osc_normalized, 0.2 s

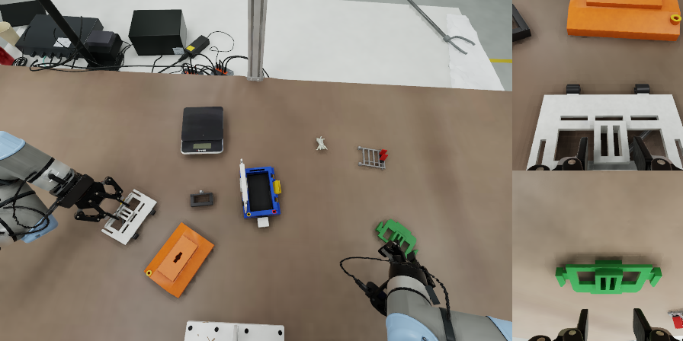R 314 -463 76, 57 -49 -66, 66 76 0, 44. L 398 374 37, -25 -55 -80, -90 43 -1, 44. Camera 255 -28 725, 40 -1 -92, 4 -100 3

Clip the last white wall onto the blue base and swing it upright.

[0.000, 0.000, 0.000, 0.000, 0.000, 0.000, 0.00, 0.000, -0.007, -0.010, 0.000, 0.000, 0.000, -0.01]
